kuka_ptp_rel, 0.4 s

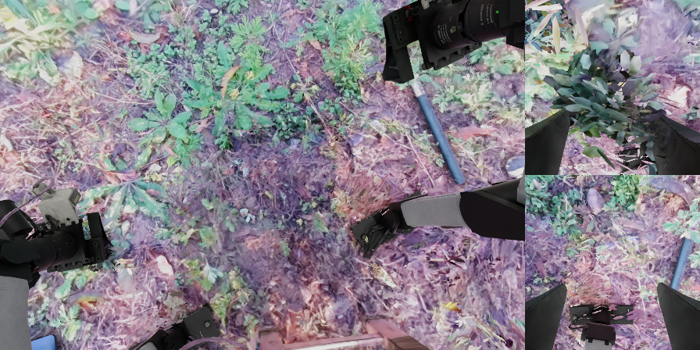R joints -12 89 117 -91 -5 -10, 278 -361 483, 45 0 -89, -2 -100 -1, 87. L joints 10 90 68 -59 6 26, 270 356 291, 17 -7 -98, -28 -96 2, 72. Camera 145 -12 940, 16 -7 -99, -46 -89 -1

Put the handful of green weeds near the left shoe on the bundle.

L: PTP_REL {A1 9.86, A2 4.87, A3 3.64, A4 -2.83, A5 4.21, A6 25.39}
L: GRIP(30.1)
